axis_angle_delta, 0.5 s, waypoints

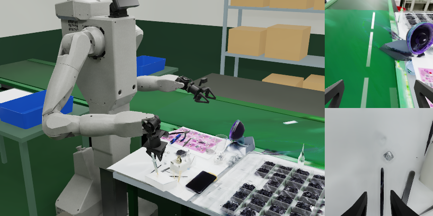R 461 -171 47, -2 25 -97, 100 9 0, 29. L 428 439 173, 94 0 -35, 0 -100 -2, 89. Camera 1367 -1445 880, -53 77 -34, 82 57 0

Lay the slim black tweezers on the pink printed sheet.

right position: 0.0 -0.4 -1.6; rotation: 0.65 0.75 0.11 0.4; gripper: 3.0
left position: 0.0 0.0 0.0; rotation: 0.28 0.25 0.93 0.1
